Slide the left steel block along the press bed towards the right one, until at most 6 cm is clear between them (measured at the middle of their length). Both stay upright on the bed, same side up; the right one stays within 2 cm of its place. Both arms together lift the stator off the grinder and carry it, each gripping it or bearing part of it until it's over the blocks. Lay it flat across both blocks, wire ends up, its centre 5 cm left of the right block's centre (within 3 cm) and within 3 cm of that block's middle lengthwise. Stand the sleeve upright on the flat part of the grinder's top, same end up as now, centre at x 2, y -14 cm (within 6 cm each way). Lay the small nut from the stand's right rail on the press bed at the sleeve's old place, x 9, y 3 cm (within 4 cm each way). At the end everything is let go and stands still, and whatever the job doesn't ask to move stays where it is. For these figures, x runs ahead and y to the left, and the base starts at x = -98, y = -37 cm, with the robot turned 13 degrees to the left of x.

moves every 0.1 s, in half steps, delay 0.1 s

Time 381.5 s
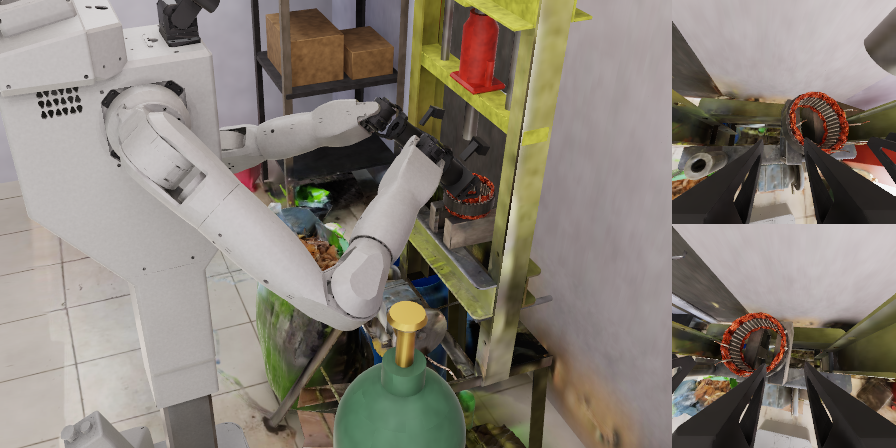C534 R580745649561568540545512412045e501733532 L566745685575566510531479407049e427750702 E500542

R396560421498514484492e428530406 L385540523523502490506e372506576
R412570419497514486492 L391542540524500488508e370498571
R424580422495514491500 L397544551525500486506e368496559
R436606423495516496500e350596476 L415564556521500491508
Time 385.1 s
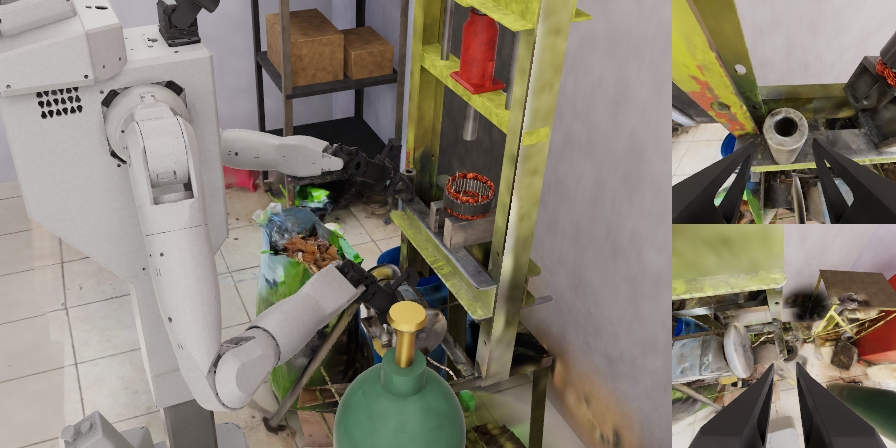C534 R547808605573568511518496402026e444760512 L551776711584548526529501404068e398752716 E500542

L508496501501500498460
L502496501500500500468
L501496503500500500485
L501496503500500500485
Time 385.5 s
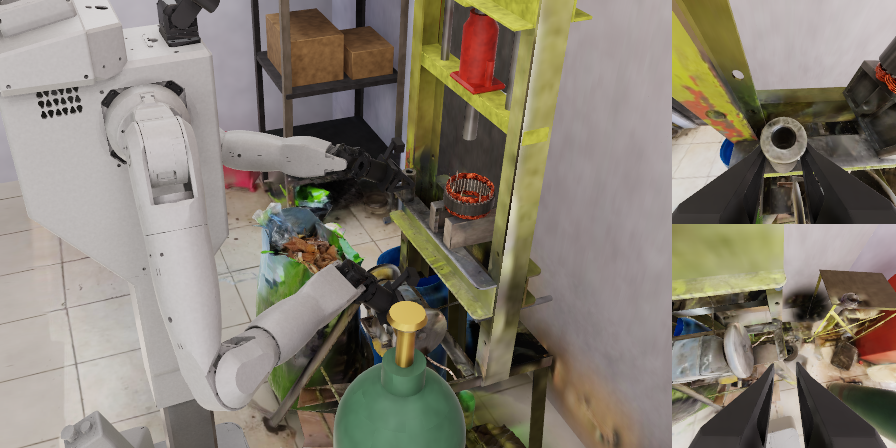C534 R547808605573568511518496402026e444760512 L553776711584547526529501404037e400753715 E500542

L501496503500500500485
L501498503
hold
L501498503
L501496503
L498484499
L493470497
L475470481
L464466471
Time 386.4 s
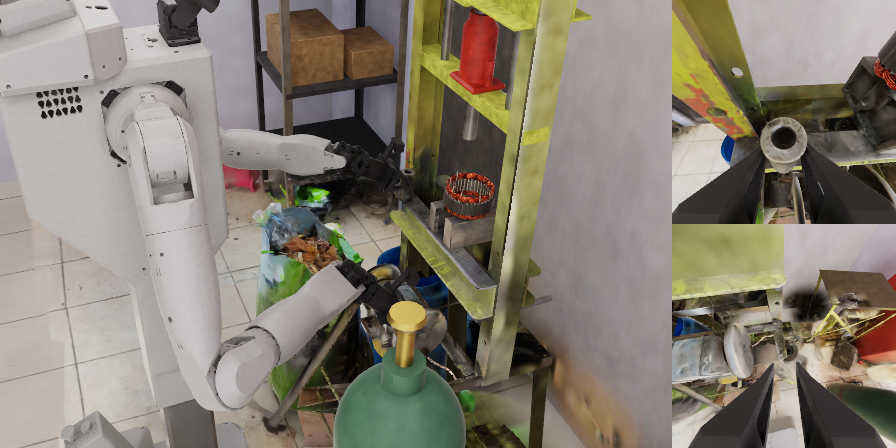C534 R547808605573568511518496402026e444760512 L551776710583550525529501404037e398752715 E500542

L448470453500500494490
L439476443499500493490
L446490437499502493490
L456504437499502493490e457524468
